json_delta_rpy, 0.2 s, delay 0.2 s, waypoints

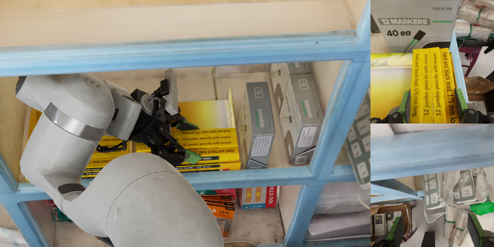R 351 -365 307, 50 0 -87, 1 -100 1, 88. L 429 -31 63, 6 -79 -62, -99 -10 3, 61. Camera -130 -36 941, 57 2 -82, 4 -100 0

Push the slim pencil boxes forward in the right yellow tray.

{"left": {"position": {"x": -6.3, "y": -0.9, "z": -5.0}, "rotation": {"roll": -0.6, "pitch": -1.9, "yaw": 0.1}, "grip": 0.25}}
